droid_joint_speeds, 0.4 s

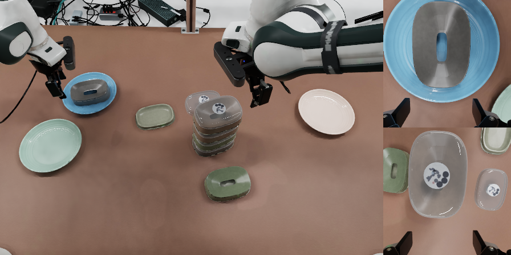R joints 12 14 27 -113 -6 125 -72, 463 -155 210, -1 1 -100, 91 42 0, 88. L joints 8 25 -16 -118 12 141 59, 586 456 71, 0 -1 -100, -97 -26 0, 88. Camera 0 0 802, 51 0 -86, 1 -100 1

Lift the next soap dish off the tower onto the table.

[0.05, 0.11, -0.03, -0.06, -0.08, 0.16, 0.16, 0.00, 0.00, 0.00, 0.00, 0.00, 0.00, 0.00, 0.00, 0.00]
